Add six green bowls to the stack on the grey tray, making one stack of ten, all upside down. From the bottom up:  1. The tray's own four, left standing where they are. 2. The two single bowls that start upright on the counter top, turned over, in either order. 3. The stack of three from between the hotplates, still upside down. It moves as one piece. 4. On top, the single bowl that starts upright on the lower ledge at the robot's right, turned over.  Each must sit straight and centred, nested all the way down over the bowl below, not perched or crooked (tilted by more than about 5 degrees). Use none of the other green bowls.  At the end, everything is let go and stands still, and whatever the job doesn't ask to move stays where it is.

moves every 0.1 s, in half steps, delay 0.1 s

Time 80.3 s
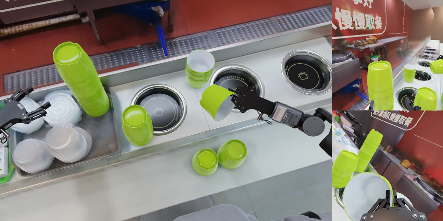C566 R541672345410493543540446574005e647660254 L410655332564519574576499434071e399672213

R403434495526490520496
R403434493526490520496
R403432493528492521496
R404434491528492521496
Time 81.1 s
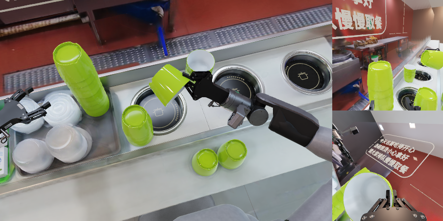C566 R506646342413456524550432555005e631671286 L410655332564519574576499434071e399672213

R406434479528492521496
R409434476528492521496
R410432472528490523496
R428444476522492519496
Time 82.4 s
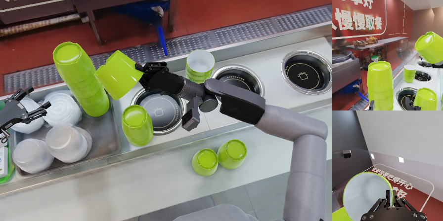C566 R478626335425434499561430537005e602676307 L410655332565518574576498435071e399672214

L557470519500506471500e502516517
L569466520498508465500e504522517
L581466514493512459500e505524522
L586468509489516457500e507528524
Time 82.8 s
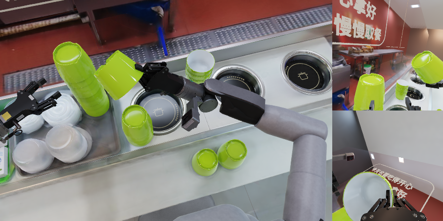C566 R478626334425434499561430537005e602676308 L424646336571500571569476431071e400676217

L590472502485520458500e509530525
L592476494482522459500e511532523
L591478486482524461500e512532521
L587484476481526467500e512532519
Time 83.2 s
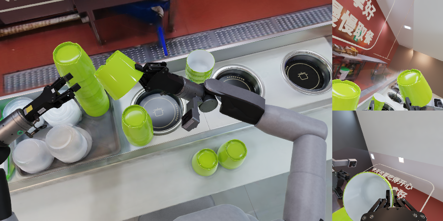C566 R478626334425433499561430537005e602676308 L443640335579485560546449427071e402682221

L580488471482526471500e513530517
L571490467483526476500e511528513
L558494468485524482500e510524512
L543494475490518488500e508518508
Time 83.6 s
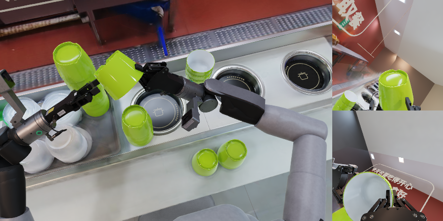C566 R478626334425433499561430537005e602676308 L456638329585478549524434429071e404687224

L524496485495510493500e505512503
L510500494e502506500
hold
hold
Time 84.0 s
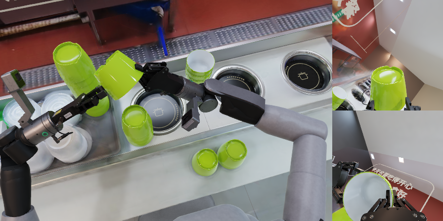C566 R478626334425433499561430537005e602676308 L460637327587476544517431429071e405689225

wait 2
L505498505
L510498512501502496500
L513496513
L513498513e495488503
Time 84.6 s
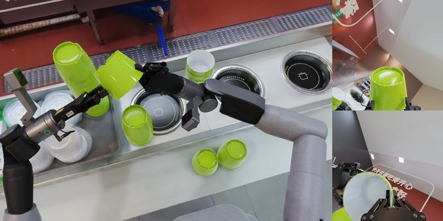C566 R478626334425433499561430537005e602676308 L462637328587474543515431429071e405689227

R493508492 L511492505e491480494
R489516487 L509494498
R488518489 L507496495
R487520487 L507496495
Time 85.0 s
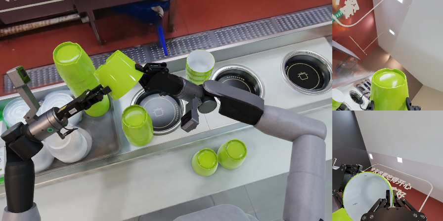C566 R478626334427432500563432537005e601677308 L463636329586474544515431429071e405687227

R485522484 L507496495
R483520484 L507496495
R483520484501498494496 L507496495e493486494
R483524484501498494496 L507496495e493486492
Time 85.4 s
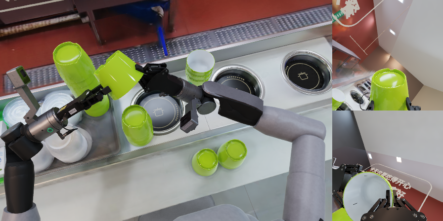C566 R478626334427432501564432536005e601677308 L463636329586474544515431430071e404687226

R484526482501496494496 L509496496
R484528482501496494514 L509494496
R482530480501496494505 L509494496
R477530485502490490507 L502492498503500503500
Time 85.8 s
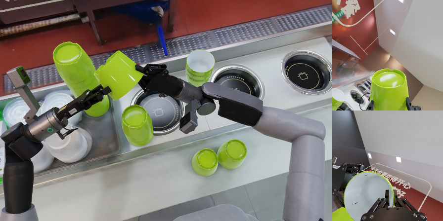C566 R478628334427431501564432536014e601677308 L463637329586475544516430430071e404685226

R474526490503484486500 L497490503505498505500
R467528493504478480506 L488488508506496510500
R464528494507474479500 L486486509506496512500e494476507
R462528496505476477508 L483484511506496512500e494472507
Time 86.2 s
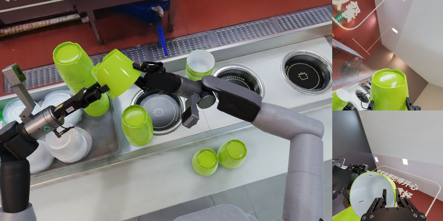C566 R475629335423436492556428542021e599675309 L461636331586479546522433429071e403684226

R462530498502480472506 L481484512508494512500
R464528496497486469510 L483484511508496512500
R464526494491490467506 L483484511508496512500
R469524493489490467510 L486484509508496512500
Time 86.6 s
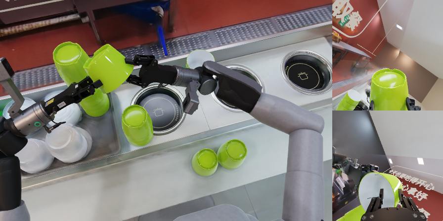C566 R470631338414451485536422551036e596668310 L455635335585487551533439428071e402679228

R471524493489488467506 L488484510508496512500e496474507
R471524493491490467510 L487484511508496512500e496472507
R469526493493492468507 L485486511508496512500
R469522493493490468511 L485484511508496512500
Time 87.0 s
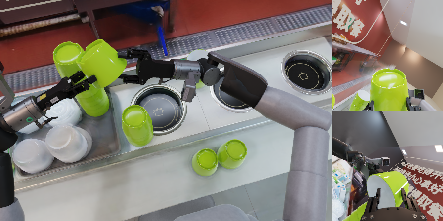C566 R466632340407467485518422560050e596661311 L450635338584493554543445428071e402675230

R471522493493490468507 L487484511508496512500
R471518493490488469510 L487484511508496512500
R471516493489486469507 L487486511508496512500e499474506
R470512497487488475509 L487486511507496514500e499472506
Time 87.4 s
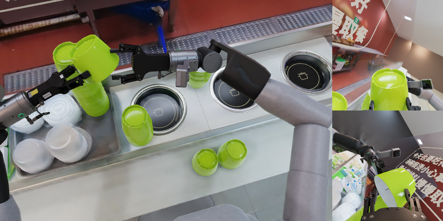C566 R462634343403485481498426568065e592655311 L445634341581499559551453429071e402672231

R470510497484490478505 L488488510507498514500
R469508499482490482500 L487488511508498512500
R470504504483492484500 L491488512508496512500
R469504503483490484500 L491490512507496514500
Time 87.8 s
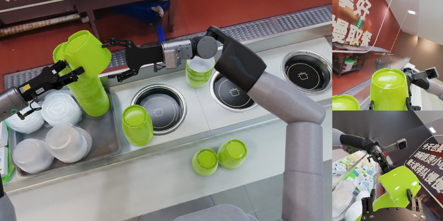C566 R457634345403495478486437576070e584652312 L440634344577506563560461430071e402668232

R471504502481490484500 L492490510507498514500
R469504503480494487500 L491490512508498512500
R467504501479500493500 L493490511508498510500
R467506501479502495500 L493492511506498512500
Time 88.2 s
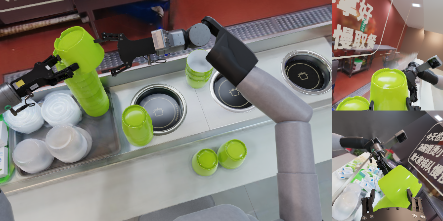C566 R453633348403498476480448583070e576650312 L436633347574511566566469431071e402666233

R467510499479500493500 L495492511506498512500e501480504
R467508501479500493500 L495492511508498512500
R468510497479500493500 L494492509508498512500
R468510497480500496500 L496492507506500510500
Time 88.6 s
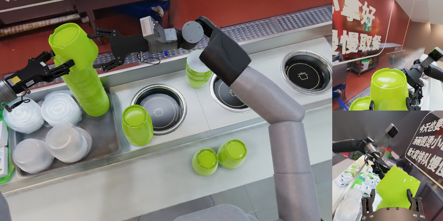C566 R448632351402498480482463591070e572651312 L432634350570515570572478434071e402663234

R468510497480502496500 L498494510506500510500
R475512492489500495500 L505492505505502507500
R478510489490502498500 L509492504503502505500
R475510490486506497500 L507492506505500505500
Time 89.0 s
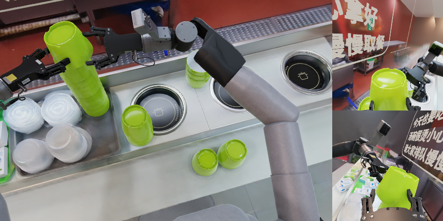C566 R444632354401496485486474596070e569651312 L428634352566518573575485436071e402661235

R478512489486504497500 L509494504505502505500
R478510487488502497500 L509494504505502507500
R478510487489502495500 L509492504505502507500
R478510487491502496500 L509492504503504505500
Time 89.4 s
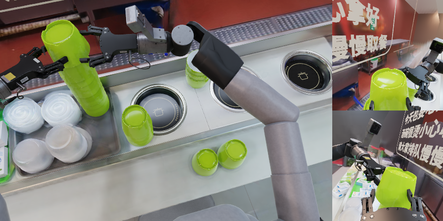C566 R441632356400496492492483598070e569651312 L426635354563520575578490438071e402661235

R479508485492500498500 L512492503503504503500
R479508485492500498500 L512492503503502503500
R479510483493500496500 L512494503503502505500
R482510482493498496500 L514494501503504505500
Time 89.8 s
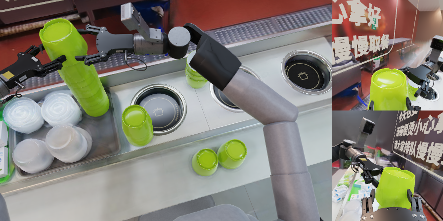C566 R439632357400497496497488599070e568651312 L424635355561521576579493439071e403660235

R482508482493498496500 L514492501503504503500
R482508482495498497500 L514492501503504503500
R482506482495498497500 L516492502503504503500
R484506480 L516492500
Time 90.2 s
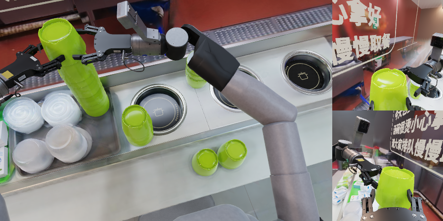C566 R438632358400498499499493600070e568651312 L423635355560522577580495440071e403660235

R484506480496496499500 L518494500
R484506480 L516494502503504503500
R484508480497496497500 L516494502503504503500
R484508480495498497500 L518496502
